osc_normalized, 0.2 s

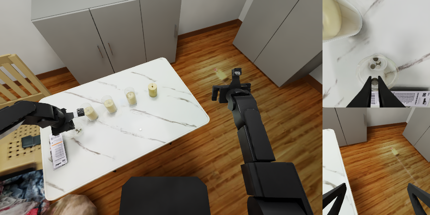R 613 -264 177, 85 -7 -53, 0 -99 12, 99. L 470 437 64, 12 -3 -99, -90 -42 -10, 10. Base. Camera 217 23 686, 50 0 -87, 0 -100 0

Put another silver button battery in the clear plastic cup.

[0.000, 0.000, 0.000, 0.000, 0.000, 0.000, -0.98, 0.005, -0.030, -0.084, -0.011, -0.001, -0.007, 0.93, 0.000, 0.000, 0.000]
